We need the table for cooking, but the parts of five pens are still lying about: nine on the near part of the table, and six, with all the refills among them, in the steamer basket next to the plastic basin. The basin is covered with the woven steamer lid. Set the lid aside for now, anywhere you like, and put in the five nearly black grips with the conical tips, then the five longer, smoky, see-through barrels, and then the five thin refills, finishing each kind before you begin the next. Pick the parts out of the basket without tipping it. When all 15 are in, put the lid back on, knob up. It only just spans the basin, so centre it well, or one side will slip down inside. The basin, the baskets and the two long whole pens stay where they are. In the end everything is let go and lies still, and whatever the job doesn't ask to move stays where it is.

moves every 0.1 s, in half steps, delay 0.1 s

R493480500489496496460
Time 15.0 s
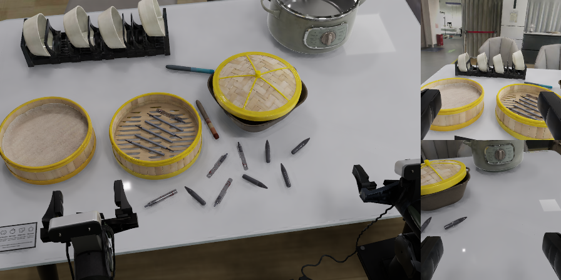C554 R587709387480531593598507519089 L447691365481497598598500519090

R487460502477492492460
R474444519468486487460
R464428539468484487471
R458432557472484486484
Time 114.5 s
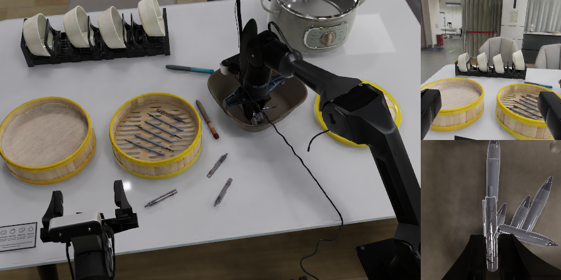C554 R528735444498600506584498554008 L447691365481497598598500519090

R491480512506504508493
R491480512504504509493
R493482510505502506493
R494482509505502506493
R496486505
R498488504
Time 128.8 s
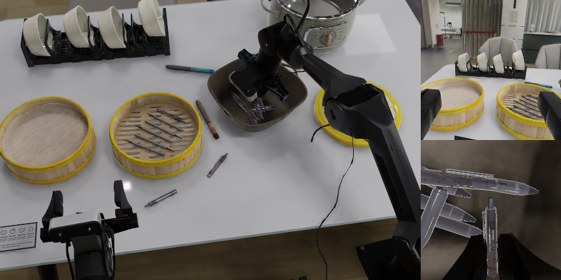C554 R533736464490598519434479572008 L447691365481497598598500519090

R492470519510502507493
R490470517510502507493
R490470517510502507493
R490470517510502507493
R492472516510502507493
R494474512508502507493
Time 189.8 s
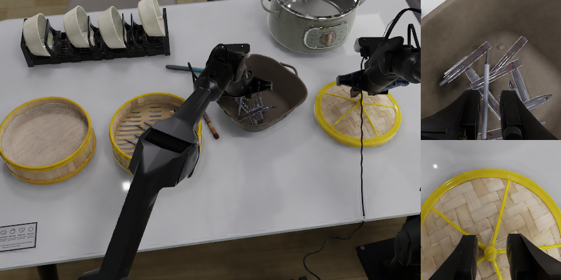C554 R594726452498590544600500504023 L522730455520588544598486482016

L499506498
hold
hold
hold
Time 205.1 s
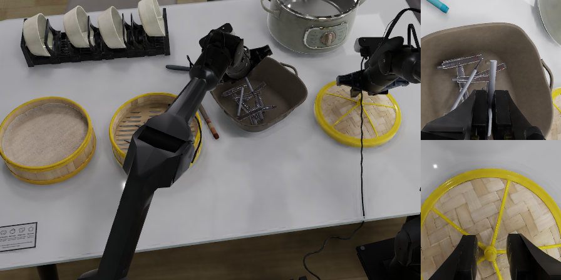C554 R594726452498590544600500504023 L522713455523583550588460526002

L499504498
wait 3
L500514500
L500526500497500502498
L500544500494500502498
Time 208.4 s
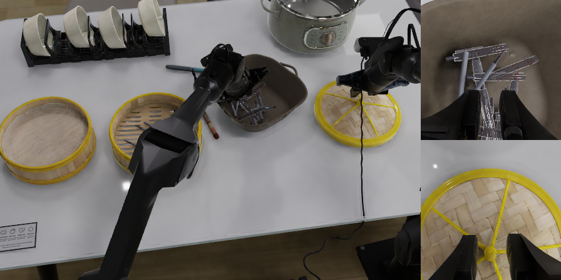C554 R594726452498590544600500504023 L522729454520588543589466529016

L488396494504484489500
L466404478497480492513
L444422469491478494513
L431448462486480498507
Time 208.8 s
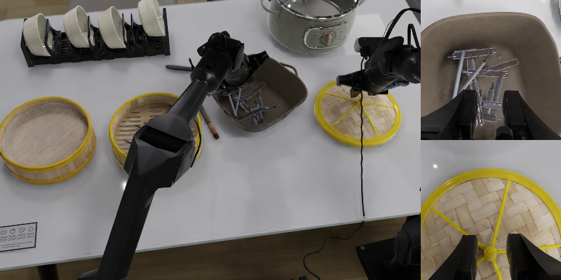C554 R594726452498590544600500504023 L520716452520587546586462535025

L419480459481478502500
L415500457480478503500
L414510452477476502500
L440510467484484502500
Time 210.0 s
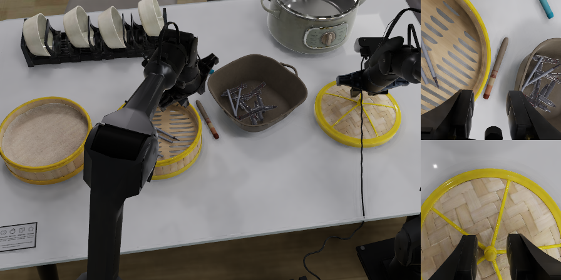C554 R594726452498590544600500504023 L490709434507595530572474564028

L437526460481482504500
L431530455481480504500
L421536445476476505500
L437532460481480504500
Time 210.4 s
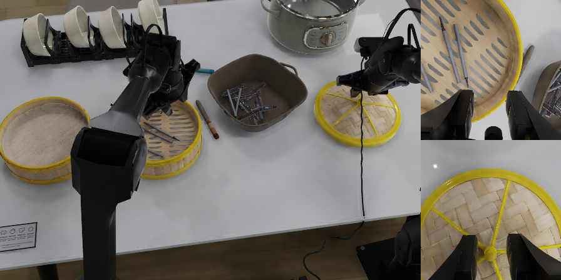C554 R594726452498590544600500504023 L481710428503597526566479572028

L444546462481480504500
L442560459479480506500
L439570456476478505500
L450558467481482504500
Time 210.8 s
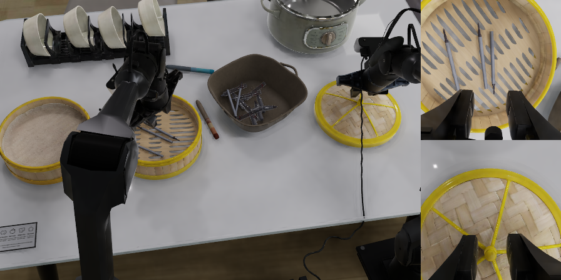C554 R594726452498590544600500504023 L472713422499598520559485579028

L465558476484484505500
L474558482485484504500
L477560482484484505500
L477560482484484505500
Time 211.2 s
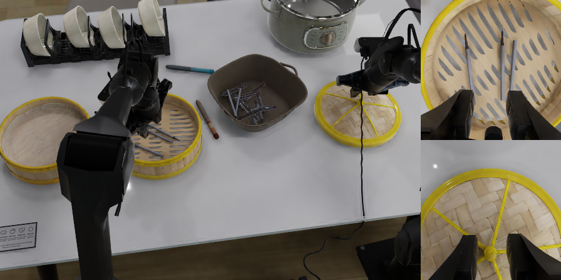C554 R594726452498590544600500504023 L468718419496599517554488583028

L478560481482486506500
L481554482482490503500
L482552483482490503500
L485552484481488504500
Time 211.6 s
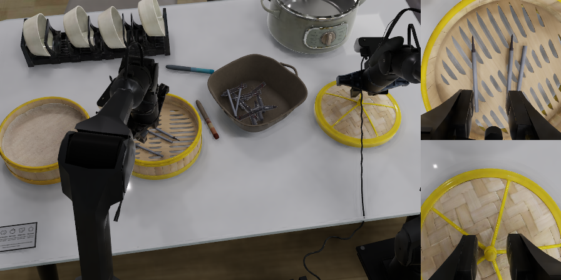C554 R594726452498590544600500504023 L467721419494599515550490586028

L485554484481484504500
L487554482480484507500
L488548484482486506500
L488540484484490505500
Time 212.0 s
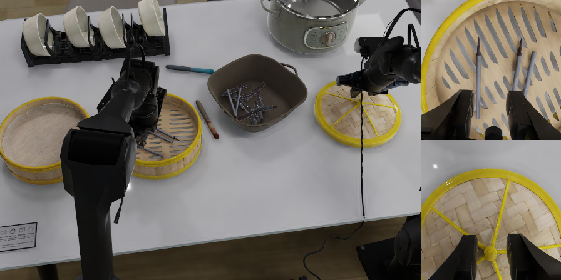C554 R594726452498590544600500504023 L466725419492599512544493589028

L491534484485494504500
L494530485485496504500
L494530485485498504500
L494530485485498504500
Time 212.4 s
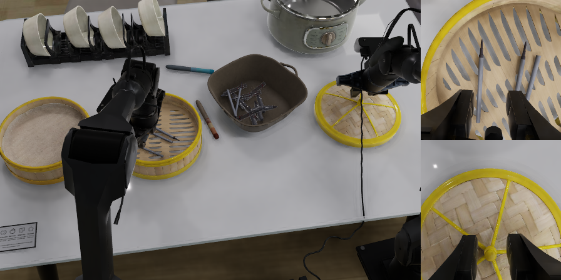C554 R594726452498590544600500504023 L465726419492599511542493590028

L492530483485498504500
L495524486490498503500
L494514489491498502500
L496506491494498502500
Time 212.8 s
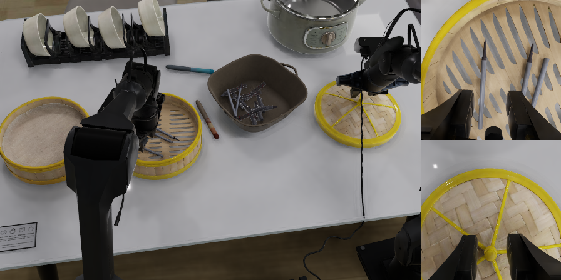C554 R594726452498590544600500504023 L465729418491599508542497591028

L498502494
hold
hold
hold
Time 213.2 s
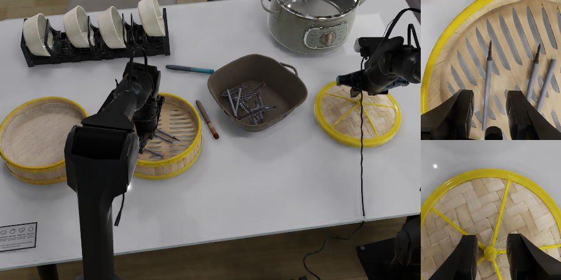C554 R594726452498590544600500504023 L464729417490599506541499591028

hold
L500506497497506500491
L500512493496510501491
L501512494496510501495
L501514494496508501500
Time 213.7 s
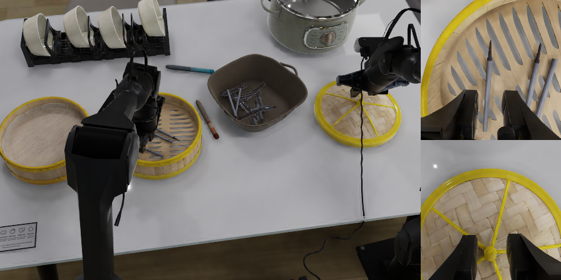C554 R594726452498590544600500504023 L464730417490599505543500590020

L501518494494504499500
L501518494
L501518494496502501500
L500518497
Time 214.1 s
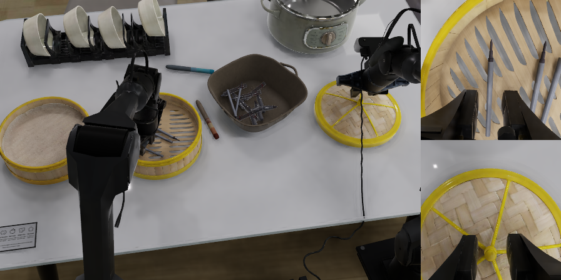C554 R594726452498590544600500504023 L464732416490599503545502589020

L500514497
L502508499
L502506499
L502504499
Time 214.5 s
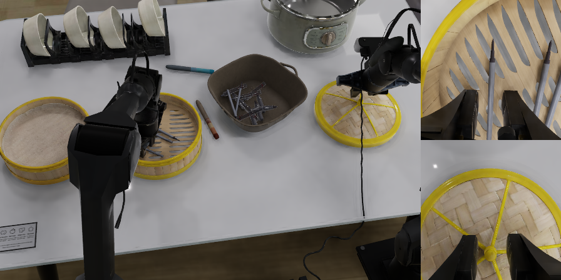C554 R594726452498590544600500504023 L464734416489599502545503589020

L500504500
L500504500
L500504500
L499504498
L500504497
L500504497
L499504496
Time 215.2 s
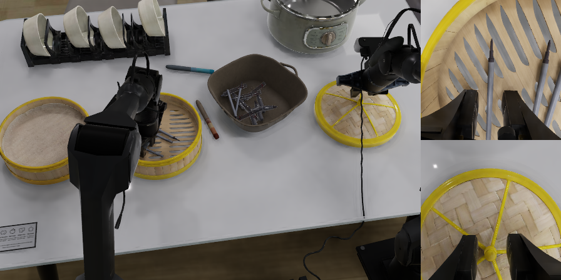C554 R594726452498590544600500504023 L464734416489599502545503589020

L499504496
L500502497
hold
hold
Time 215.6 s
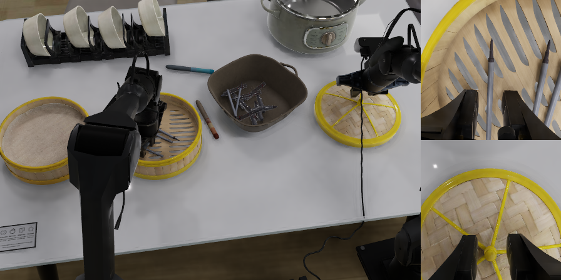C554 R594726452498590544600500504023 L464734416489599503545502589020

L500502500497500500480
L499502498497500500480
L499502498497500500493
hold
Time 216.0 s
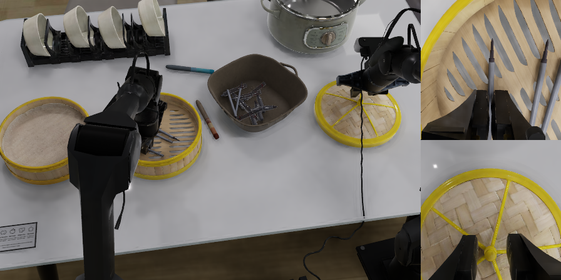C554 R594726452498590544600500504023 L464734416490599503546502589002

hold
hold
hold
hold
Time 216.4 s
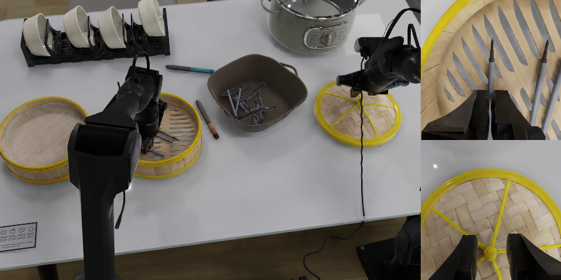C554 R594726452498590544600500504023 L464734416489599503546503589002

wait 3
L500480497502500499499
L500460497504500499499
L502424499509504498499
L503388508518510497499
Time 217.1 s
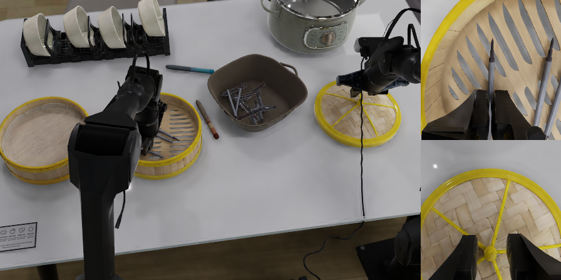C554 R594726452498590544600500504023 L464733415489599500546505588002

L508376517525524494499
L511380522530536493499
L518398521525542494499
L524406525525546494499
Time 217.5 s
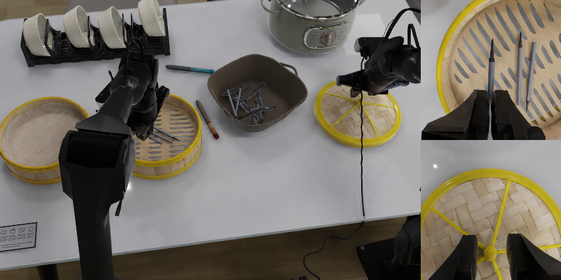C554 R594726452498590544600500504023 L466718416493599510558496581002

L531416532526546495499
L538420534525548496499
L547430540526548498499
L555436543526548498499
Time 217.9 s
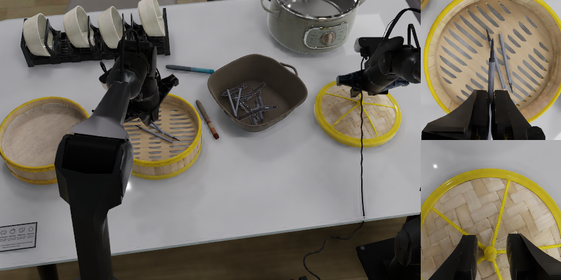C554 R594726452498590544600500504023 L469710420499598518577489563001

L562446546529548498499
L563456547529548498499
L564462552530548500499
L566462561534548499499
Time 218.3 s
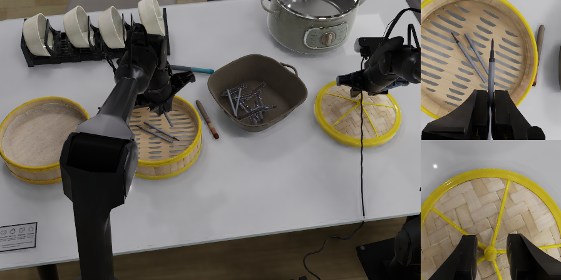C554 R594726452498590544600500504023 L477707424504597523591487540001

L565462563537548500499
L568460564540548500499
L568458564542548499499
L569454565544546499499
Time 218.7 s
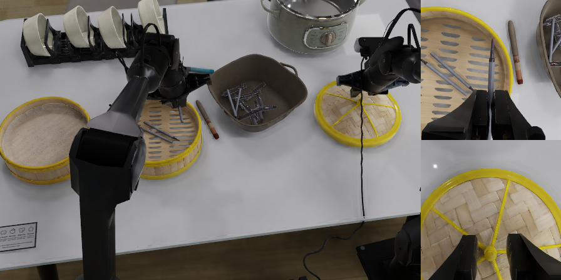C554 R594726452498590544600500504023 L485708429509595529598486513001

L571450567546546501499
L573446567546544501499
L577444569548544501499
L577442569550542500499
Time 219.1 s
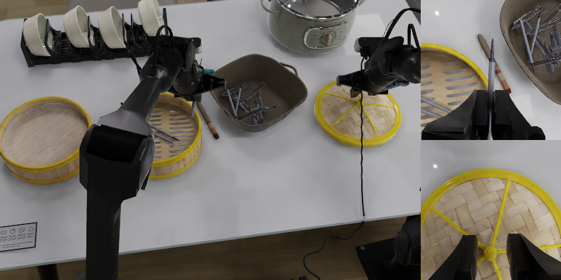C554 R594726452498590544600500504023 L494710436515592536598490485001

L581440571551542501499
L584434575551542501499
L588432577546532498499
L592432579541522494499
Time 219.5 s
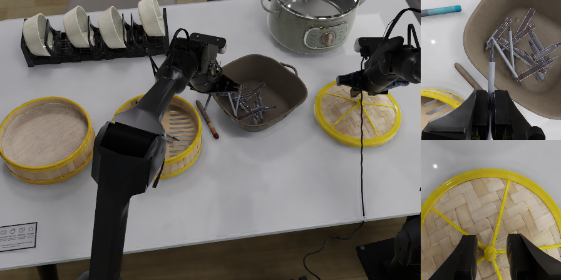C554 R594726452498590544600500504023 L504712443520588543592499461001

L588432574537512492499
L575438563531506492499
L561442551527502490499
L549440545526500488499
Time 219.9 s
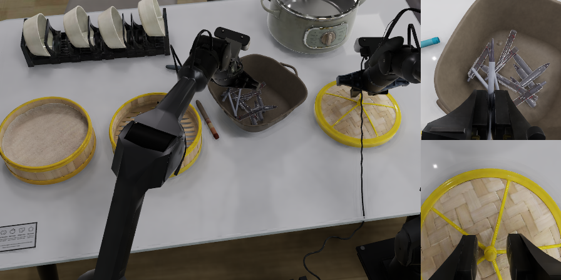C554 R594726452498590544600500504023 L515716451522586546588503453001

L543434540525500486499
L538426537526500485499
L533416530526498485499
L529416528526498485499
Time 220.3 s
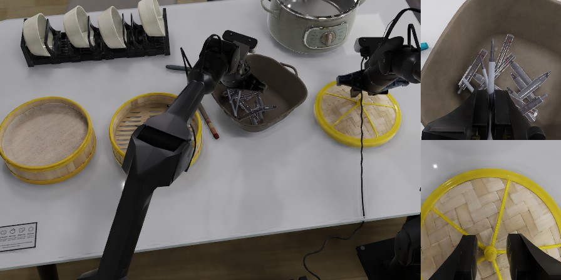C554 R594726452498590544600500504023 L519721454522586546588503452001

L526416528526498488499
L525420526526500488499
L524422525525500486499
L525422526525500486499
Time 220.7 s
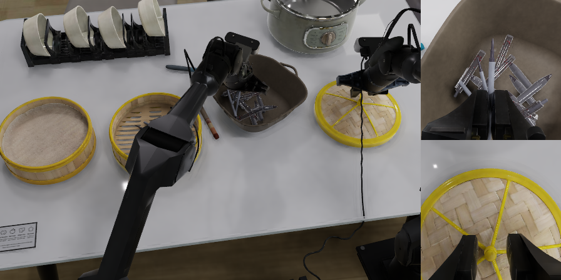C554 R594726452498590544600500504023 L520723455521587546588504453001

L523418528526500485499
L524412525526500485499
L524406525526500485499
L524404525526500485499
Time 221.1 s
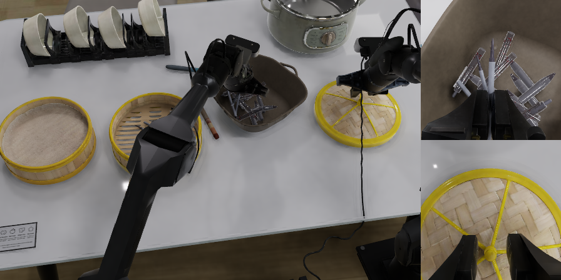C554 R594726452498590544600500504023 L520725455520587545588504453001

L524404525528500484499
L522404523526500485499
L520412523525500486499
L515434516519500488499
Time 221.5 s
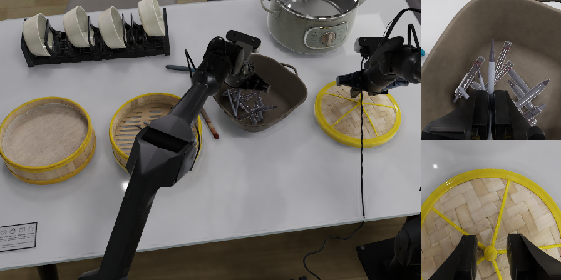C554 R594726452498590544600500504023 L522720456523584549588504453001

L508462511512500493499
L505486506505500496499
hold
L500506500
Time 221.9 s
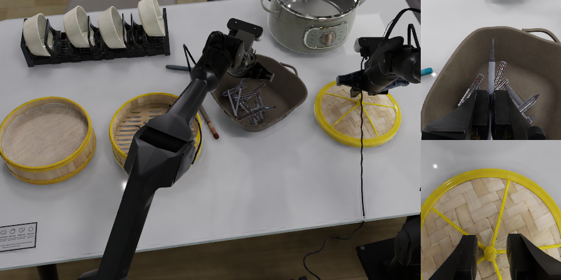C554 R594726452498590544600500504023 L523713459526580555588504453001

L500506500
L500506500
L500506500
L499506498
L499504498
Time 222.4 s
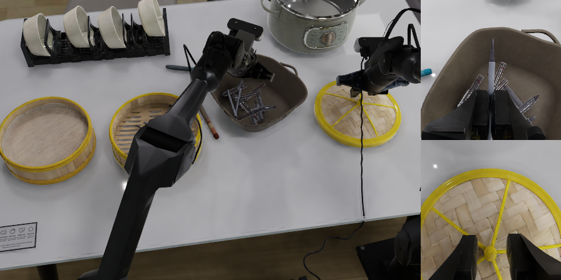C554 R594726452498590544600500504023 L523713459526579555588504453001

hold
hold
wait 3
L500514500
L500528500497500502499
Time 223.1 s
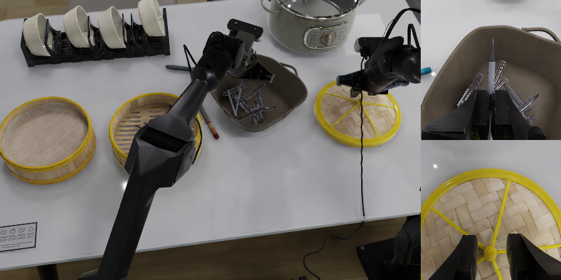C554 R594726452498590544600500504023 L523713458526580554588504453001

L500548500495500504499
L500556500495500504499
L501558502
L501540502
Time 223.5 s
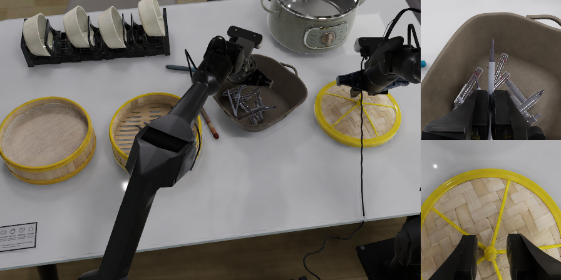C554 R594726452498590544600500504023 L523720458525582552588503453001

L501532502498500501499
L501526502
L501526502498500501499
L501526502
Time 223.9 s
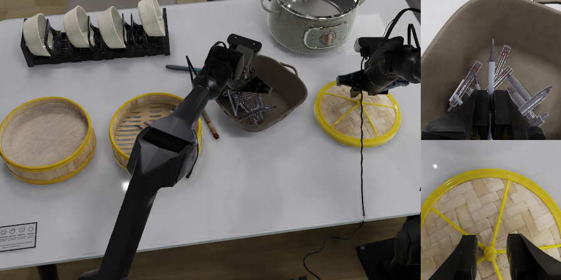C554 R594726452498590544600500504023 L523725458524583551588503453001

L501526502497500502499
L501518502
L501514502
L502514499497500502499
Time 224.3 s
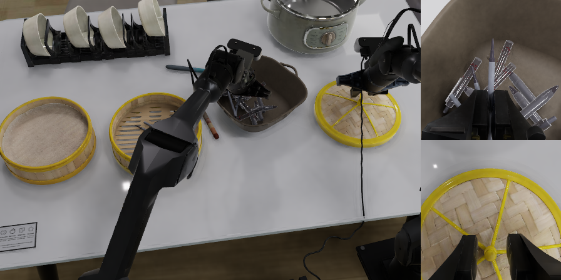C554 R594726452498590544600500504023 L523729458523584549588503453001

L502514499
L500510497
L499506498
L499502498498500501516
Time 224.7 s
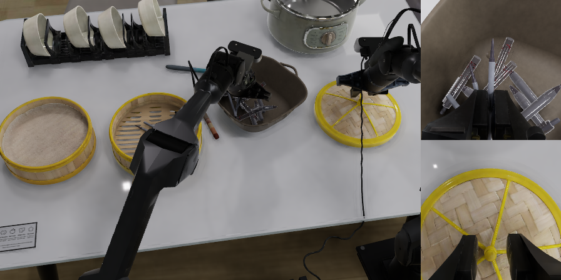C554 R594726452498590544600500504023 L523731458523584548588503453001

L499502498498500501516
L499500498498500501511
hold
hold
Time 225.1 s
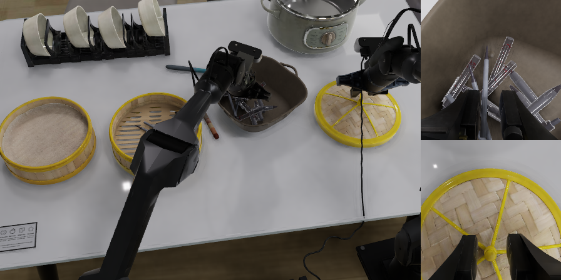C554 R594726452498590544600500504023 L523731458523585548588503453016

hold
hold
hold
hold
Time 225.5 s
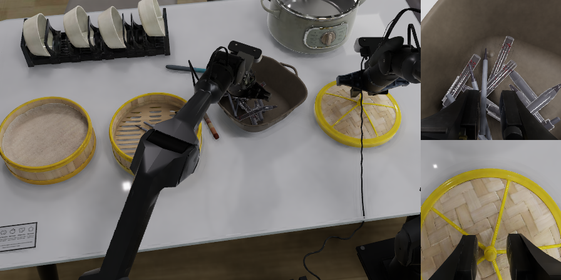C554 R594726452498590544600500504023 L523731458523585548588503453016

hold
L499482498500494497500
L497462500501490494500
L487432492499478488500
L479402488497468482500
L458398477491462482520
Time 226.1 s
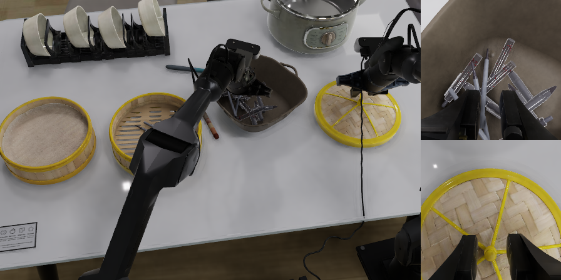C554 R594726452498590544600500504023 L523726457522585548592499460016

L437414470484458485520
L421446462477458490510
L409472459474456492500
L432494469479470496500
